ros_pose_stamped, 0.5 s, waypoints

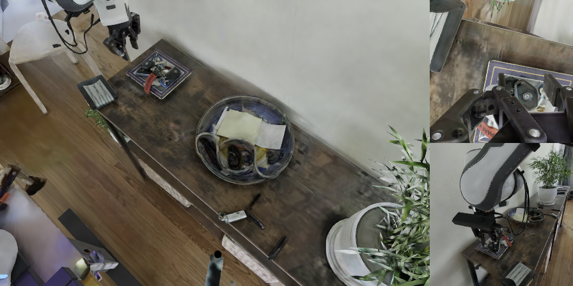R 626 182 89, 2 1 -100, 98 22 2, 48. Camera 307 -437 728, 35 29 -89, 65 -76 1
pose: {position: {x: 0.6257, y: 0.1816, z: 0.0893}, orientation: {x: 0.624, y: 0.781, z: 0.009, w: 0.002}}
gripper: {position: 0.0476}

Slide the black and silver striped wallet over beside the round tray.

pose: {position: {x: 0.5000, y: 0.2742, z: 0.0825}, orientation: {x: 0.774, y: 0.633, z: -0.002, w: 0.002}}
gripper: {position: 0.0475}
